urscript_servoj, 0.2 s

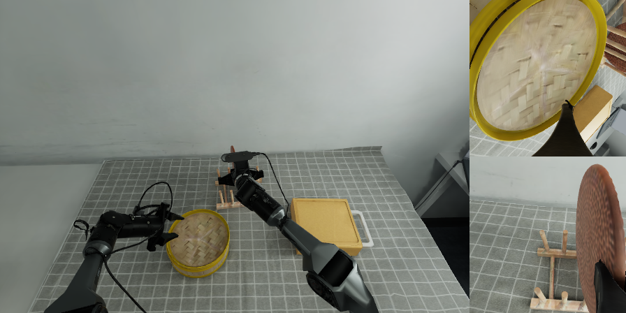R joints 39 129 -129 -36 48 45, 525 33 246, 82 14 -55, 17 -98 1, 7. L joints 13 89 -62 -51 59 -19, 360 232 177, 39 -58 -71, 69 -33 65, 51. Camera -41 29 890, 70 1 -71, -1 -100 -3
servoj([0.6881, 2.2567, -2.2434, -0.6365, 0.8321, 0.7847]) # right
rq_move(238) # right
servoj([0.2330, 1.5573, -1.0811, -0.8851, 1.0272, -0.3402]) # left
rq_move(125) # left

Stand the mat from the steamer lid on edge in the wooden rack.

servoj([0.6944, 2.2661, -2.2379, -0.6517, 0.8315, 0.8205]) # right
rq_move(255) # right
rq_move(127) # left
